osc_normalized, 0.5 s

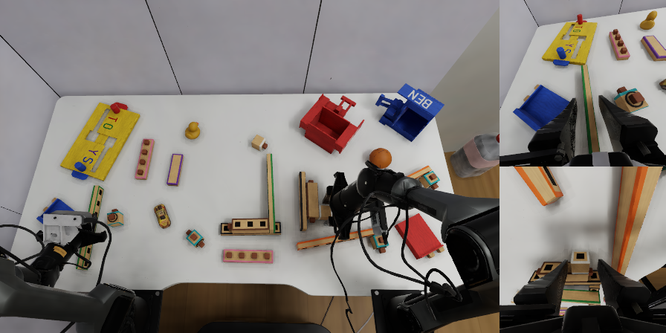R 234 -168 36, 0 25 -97, -100 4 2, 54. L 221 468 48, 77 0 -64, -1 -100 -1, 39. Camera 12 8 854, 40 3 -92, 0 -100 -4

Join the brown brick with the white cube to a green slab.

[-0.001, 0.014, -0.066, 0.000, 0.000, 0.000, -0.08, 0.000, 0.000, 0.000, 0.000, 0.000, 0.000, 0.22]
